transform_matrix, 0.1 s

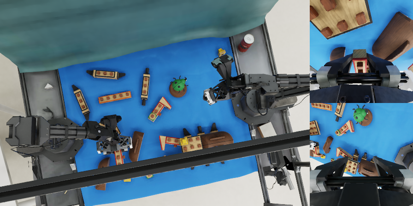R 25 -224 276, 6 34 -94, 22 -92 -32, 66. L -103 208 61, -28 -1 -96, -2 -100 2, 31. Camera -193 47 1399, 20 -3 -98, -18 -98 0
right matrix: 0.973 0.225 0.060 0.025 0.192 -0.922 0.337 -0.224 0.131 -0.316 -0.940 0.276; gripper: 0.066
left matrix: 0.961 -0.022 -0.277 -0.103 -0.025 -1.000 -0.009 0.208 -0.276 0.016 -0.961 0.061; gripper: 0.031

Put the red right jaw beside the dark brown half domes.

right matrix: 0.972 0.230 0.051 0.024 0.204 -0.931 0.304 -0.223 0.118 -0.285 -0.951 0.266
left matrix: 0.962 -0.020 -0.271 -0.105 -0.014 -1.000 0.024 0.219 -0.272 -0.019 -0.962 0.031; gripper: 0.000
